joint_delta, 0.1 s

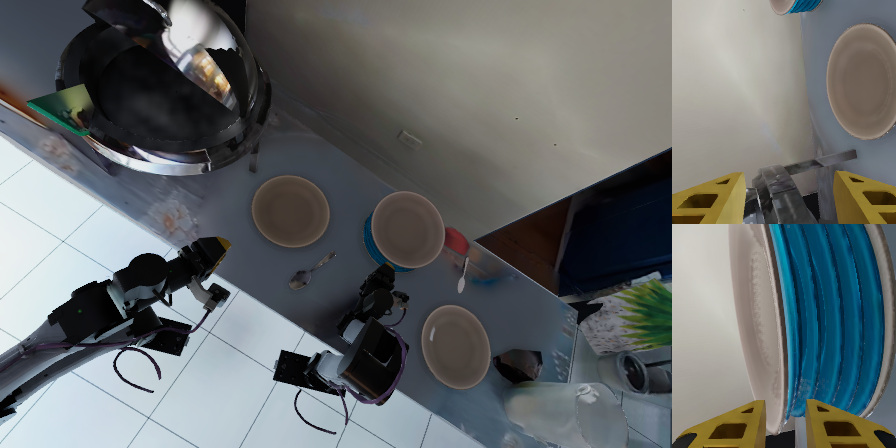R joints -21 90 11 67 -2 89, 336 -353 97, 92 -32 -22, -21 7 -97, 15. L joints -38 27 41 -33 -1 90, 185 90 280, 76 -57 -31, -25 19 -95, 40. Camera -4 0 988, 42 -17 -89, 23 -93 28

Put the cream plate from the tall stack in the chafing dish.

R500507501503499501502
